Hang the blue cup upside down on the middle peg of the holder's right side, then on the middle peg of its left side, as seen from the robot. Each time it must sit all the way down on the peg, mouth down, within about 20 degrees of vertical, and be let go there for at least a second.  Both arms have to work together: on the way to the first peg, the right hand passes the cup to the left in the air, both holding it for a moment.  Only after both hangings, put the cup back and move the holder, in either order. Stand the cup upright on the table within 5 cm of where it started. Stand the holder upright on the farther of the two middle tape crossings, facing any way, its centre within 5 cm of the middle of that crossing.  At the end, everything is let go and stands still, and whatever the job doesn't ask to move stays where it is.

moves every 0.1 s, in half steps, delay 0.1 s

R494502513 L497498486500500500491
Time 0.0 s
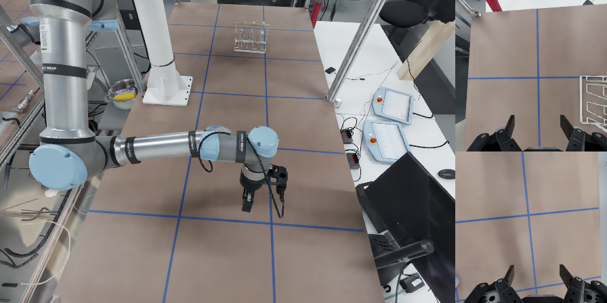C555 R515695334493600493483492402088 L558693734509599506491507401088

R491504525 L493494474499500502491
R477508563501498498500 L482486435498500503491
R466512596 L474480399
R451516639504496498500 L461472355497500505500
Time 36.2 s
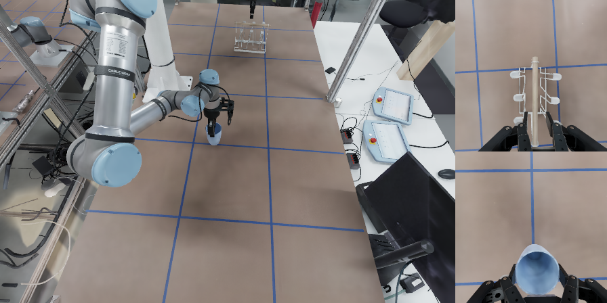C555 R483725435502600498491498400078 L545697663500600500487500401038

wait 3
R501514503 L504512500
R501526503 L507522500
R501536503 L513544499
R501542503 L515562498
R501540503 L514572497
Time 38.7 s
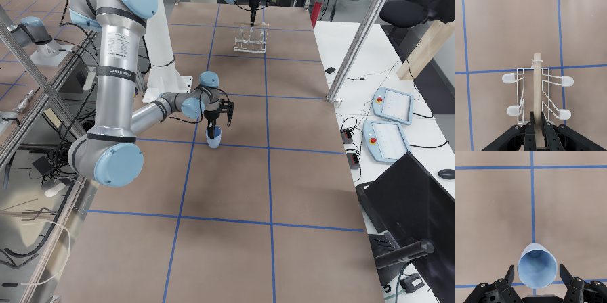C555 R483726436502600498491498400087 L547712663500600500487500401014

R493362432 L503438488500500500486
R491370409 L506406475501500498486
R490398414 L511406434
R491422424 L514412398
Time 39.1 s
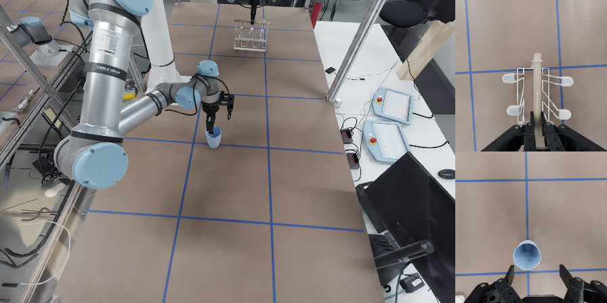C555 R483710429502600498491498400087 L547706662499600500487500401015

R492450448 L520438350
R497470467 L524460314
R497484482 L526478288
R499490490 L527488272
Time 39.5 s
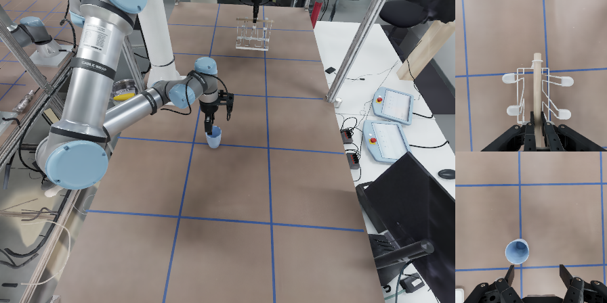C555 R482703421502600498491498400087 L549698643500600500487500401015

R499494494 L528494266
R499496497 L527496260
L528496258
L526496257
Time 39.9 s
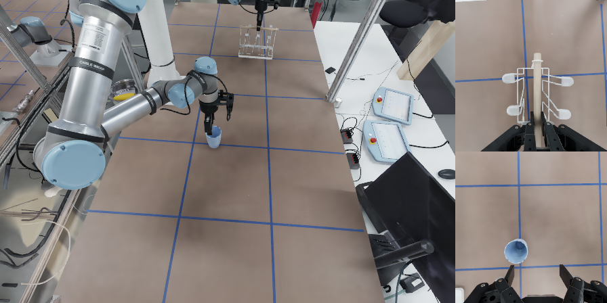C555 R482702421502600498491498400087 L553697618500600500487500401015

L526496257
L526496257
L528496256
L528496256
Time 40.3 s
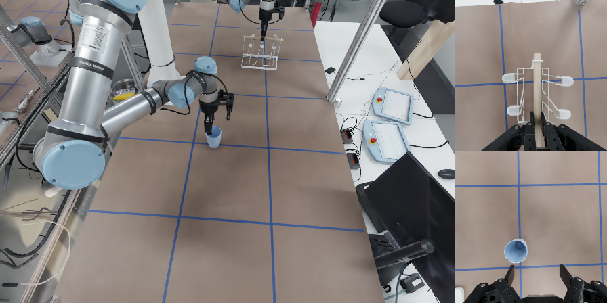C555 R482702421501600498491498400087 L556697590500600500487500401015

L528496256
L528496256
L528496263
L526496269
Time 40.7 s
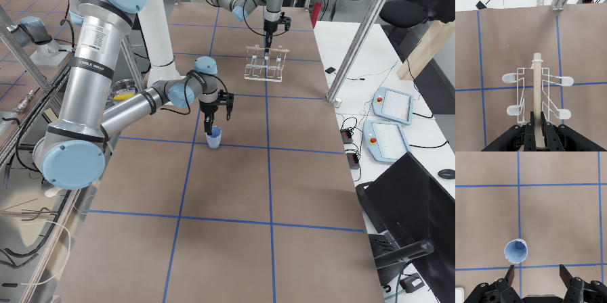C555 R482702421501600498491498400087 L560698561500600501487501401015

L521516303
L517536336
L510548386
L506554426
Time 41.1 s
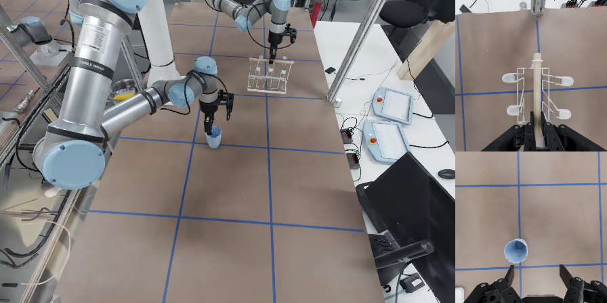C555 R482702421501600498491498400087 L563700537500600501487501401015

L503542457
L501528475
L501514487
L501504491
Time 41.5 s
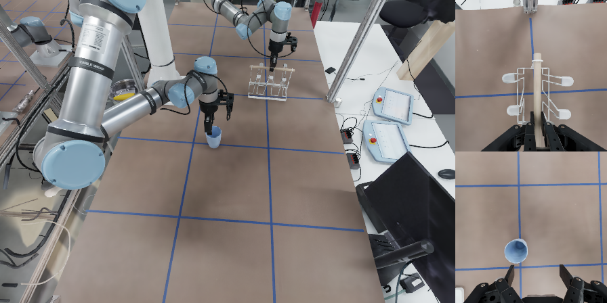C555 R482702421501600498491498400087 L563706530500600501487501401015

L500500493
L500498496
L500496496
L499496497
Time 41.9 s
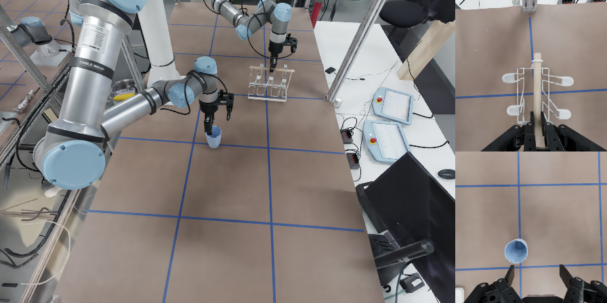C555 R482702421501600498491498400087 L563706530500600501487501401015

hold
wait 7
L502510501
L502520501
L502526501
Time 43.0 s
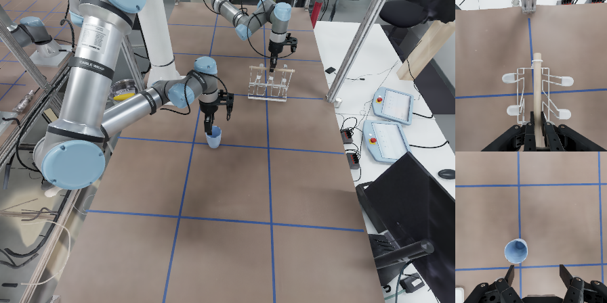C555 R482702421501600498491498400087 L563706529500600500487500401015

L500532500
L499530502
L501528503
L501522503
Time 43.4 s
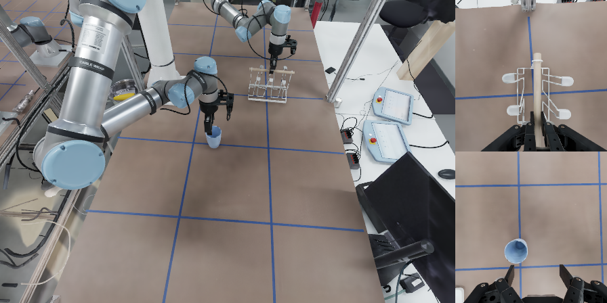C555 R482702421501600498491498400087 L563708529500600500487500401015

L501516503
L501512503500500500524
L501510503500500500524
L499506502500500500524
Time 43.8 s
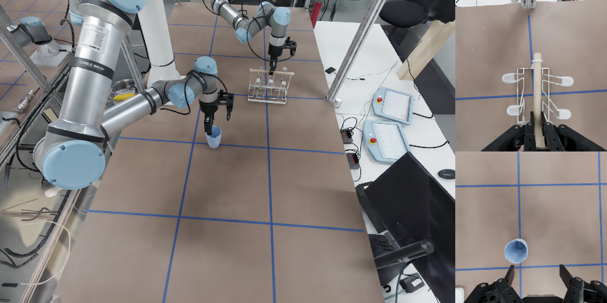C555 R482702421501600498491498400087 L563710529500600500487500401015

L499504502500500500524
L499502502500500500513
hold
hold
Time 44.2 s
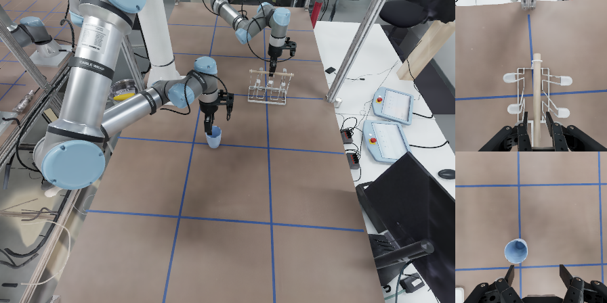C555 R482702421501600498491498400087 L563711529500600500487500401038

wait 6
L500484500
L500468500
L497426505500500500540
L494386510500500500540
L475362529500500500540
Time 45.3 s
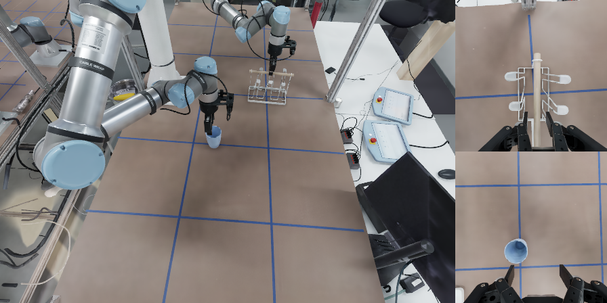C555 R482702421501600498491498400087 L563708530500600500487500401038

L456352548500500500540
L451372552500500500534
L454400554500500500519
L468434539500500500510
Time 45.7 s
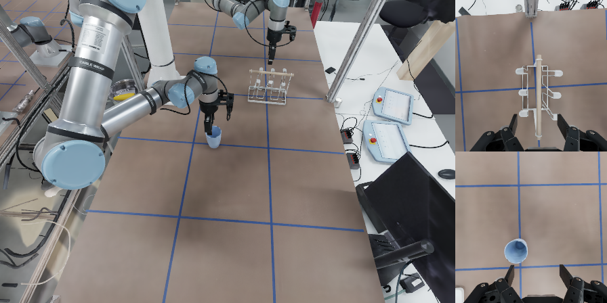C555 R482702421501600498491498400087 L559691534500600500486500401079

L481460526500500500509
L490478515
L497490508
L501494506
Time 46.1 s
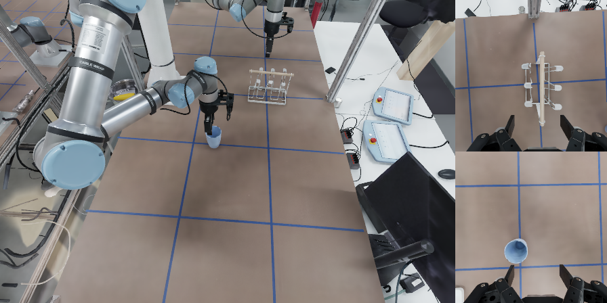C555 R482702421501600498491498400087 L555685537500600500486500401088

L502498504
hold
hold
hold
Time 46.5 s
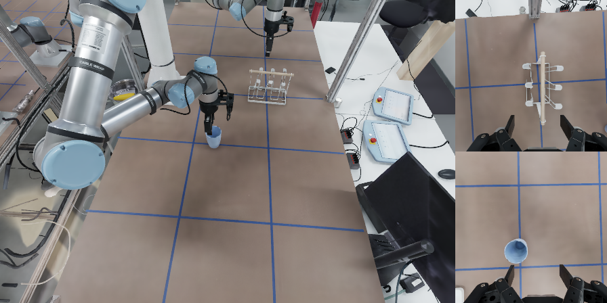C555 R482702421501600498491498400087 L555684538500600500486500401088

hold
hold
hold
hold
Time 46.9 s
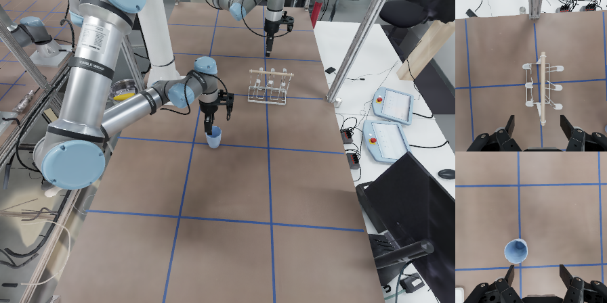C555 R482702421501600498491498400087 L555684538500600500486500401088

hold
hold
hold
hold
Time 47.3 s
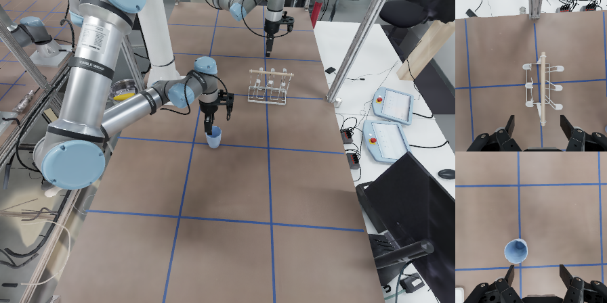C555 R482702421501600498491498400087 L556685538500600500486500401088

hold
hold
hold
hold
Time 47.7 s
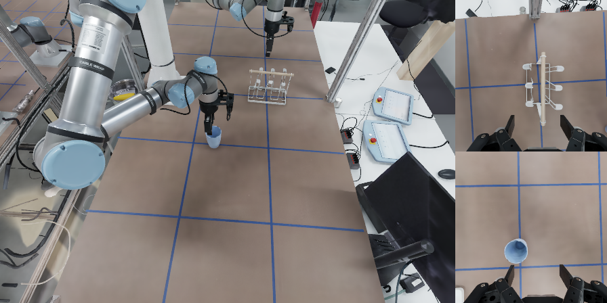C555 R482702421501600498491498400087 L556685538500600500486500401088

done
